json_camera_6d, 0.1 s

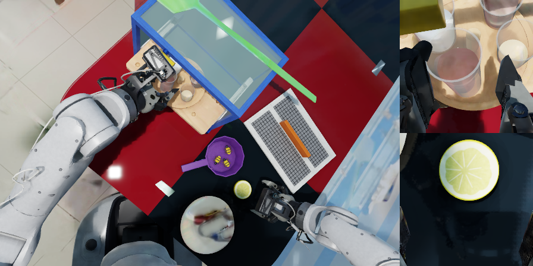R 189 206 816, -66 -16 74, 43 -88 19, 92. L -83 -129 641, 51 -47 72, 63 78 6, 47. Camera 846, 22 -10 -97
{"right": {"position": [0.189, 0.206, 0.816], "rotation": [-0.620, -0.444, -0.647, 0.430, -0.882, 0.193], "gripper": 0.092}, "left": {"position": [-0.083, -0.129, 0.641], "rotation": [0.584, -0.419, -0.695, 0.629, 0.775, 0.060], "gripper": 0.047}}

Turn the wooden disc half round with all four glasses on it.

{"right": {"position": [0.189, 0.206, 0.816], "rotation": [-0.620, -0.443, -0.647, 0.429, -0.882, 0.193], "gripper": 0.092}, "left": {"position": [-0.094, -0.122, 0.634], "rotation": [0.583, -0.419, -0.696, 0.629, 0.775, 0.061], "gripper": 0.047}}
